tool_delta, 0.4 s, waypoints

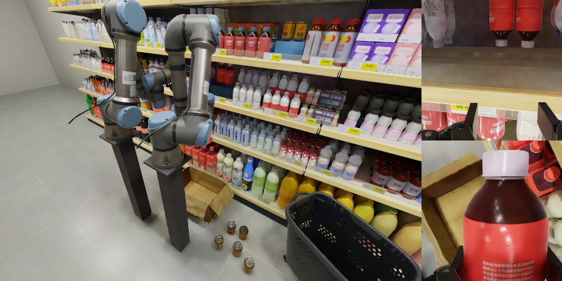R -42 660 1095, -10 96 26, 85 -5 52, 66. L -102 245 1188, 74 -7 67, -68 0 74, 55. Camera 1298, 0 54 84, 100 0 0

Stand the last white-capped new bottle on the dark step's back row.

R541536386489545533459 L505461503508500499499
